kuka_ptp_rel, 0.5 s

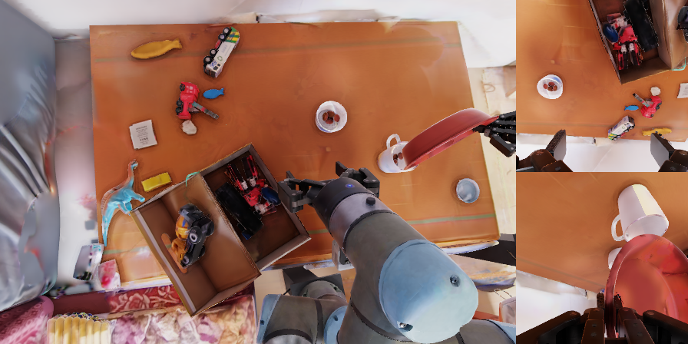R joints 96 -100 138 -173 -54 -22, 425 -50 260, 50 64 -58, -73 67 12, 11. L joints 72 -126 111 -103 -82 -14, 374 446 430, 48 0 -88, 2 100 1, 88. Camera 335 601 964, 10 -11 -99, -19 -98 9

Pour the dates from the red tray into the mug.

R: PTP_REL {A1 -0.03, A2 -0.06, A3 -0.55, A4 1.24, A5 0.07, A6 0.05}
R: GRIP(0.3)
